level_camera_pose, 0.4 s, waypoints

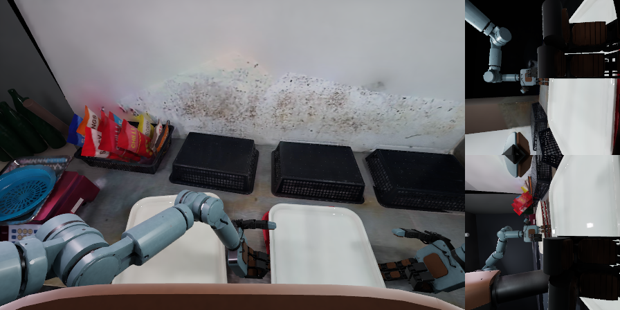R 471 665 264, -95 -20 25, 30 -84 45, 143, tips -79 -43 124, -124 -202 94, -100 -216 87, -14 -82 62, 5 -92 53. L 125 669 289, 97 -23 6, 24 88 -42, 141, tips -81 49 120, -115 205 92, -90 217 88, -12 82 60, 8 91 51. Base. Camera 806, 0 70 71, 100 0 0
R618666316405480525530416545143t500500500i500500500m500500500r500500500l500500500 L531667322597477506524588458141t500500500i500500500m500500500r500500500l500500500 B500500500

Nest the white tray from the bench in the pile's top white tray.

R620666316405480524530416545145m500501501 L528666322597476506524588458145
